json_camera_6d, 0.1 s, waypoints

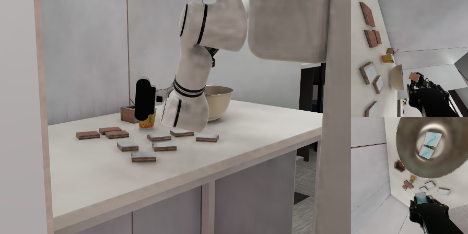R 43 -137 1381, -65 73 -21, 76 58 -30, 40. L 17 -104 1248, 2 -31 95, 10 -94 -31, 61. Camera 326, 0 -98 -21
{"right": {"position": [0.043, -0.137, 1.381], "rotation": [0.093, 0.355, 0.930, 0.756, 0.582, -0.298], "gripper": 0.040}, "left": {"position": [0.017, -0.104, 1.248], "rotation": [-0.994, -0.105, -0.014, 0.104, -0.945, -0.311], "gripper": 0.061}}

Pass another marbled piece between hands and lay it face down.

{"right": {"position": [0.037, -0.128, 1.323], "rotation": [0.171, 0.690, 0.703, 0.704, 0.414, -0.577], "gripper": 0.034}, "left": {"position": [0.016, -0.106, 1.249], "rotation": [-0.994, -0.105, -0.014, 0.104, -0.944, -0.314], "gripper": 0.063}}
